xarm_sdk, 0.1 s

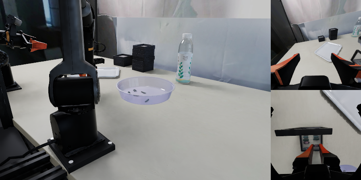R 227 18 45, 1 14 -99, 100 -6 0, 21. L 170 294 177, 98 3 -21, -1 -98 -17, 100. Camera -194 -637 289, 69 63 -36, 67 -74 0
right.set_servo_cartesian([227.2, 18.3, 44.8, 179.8, -8.4, 86.6])
right.set_gripper_position(183)
left.set_servo_cartesian([170.1, 293.7, 176.6, -140.1, -74.2, -39.2])
left.set_gripper_position(850)

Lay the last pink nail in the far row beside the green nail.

right.set_servo_cartesian([228.0, 23.1, 34.9, 179.8, -1.6, 86.4])
right.set_gripper_position(155)
left.set_servo_cartesian([170.1, 293.6, 176.6, -140.2, -74.2, -39.1])
